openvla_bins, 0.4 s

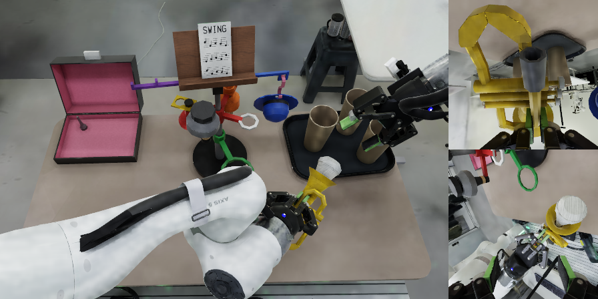R 272 -27 708, -68 49 54, 73 51 46, 80. L 186 117 798, 54 -28 79, -77 -55 33, 12. Camera 982, -1 -54 -84

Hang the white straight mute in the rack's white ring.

88 129 123 117 146 126 235 92 122 101 130 126 116 1
